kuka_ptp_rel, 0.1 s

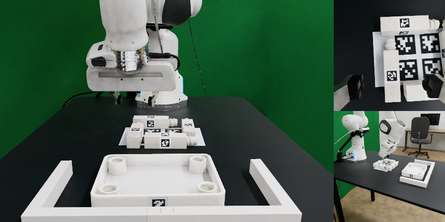R joints -6 6 -8 -150 -2 133 38, 322 -88 109, -43 6 -90, 12 99 1, 66. Camera 1016 -68 279, -96 8 -28, 8 100 1

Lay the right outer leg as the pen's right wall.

PTP_REL {A1 0.17, A2 -0.02, A3 -0.15, A4 -0.05, A5 -0.06, A6 0.03, A7 0.05}
GRIP(66.1)
